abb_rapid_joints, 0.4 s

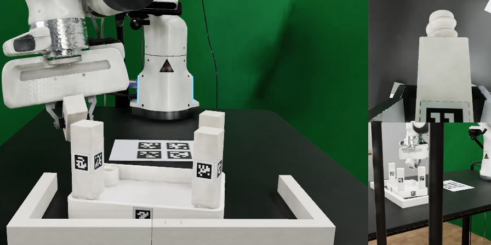R joints -9 16 -14 -142 39 157 -31, 425 -190 99, 9 15 -98, -28 95 12, 31. Camera 1151 -107 276, -96 14 -24, 13 99 3
MoveAbsJ [-8.6,16.3,-13.8,-141.9,39.3,157.2,-31.0], vmax, fine, tool0;
g_MoveTo 31.1;

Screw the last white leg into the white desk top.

MoveAbsJ [-21.0,14.0,0.5,-142.0,78.4,157.4,-74.4], vmax, fine, tool0;
g_MoveTo 20.8;
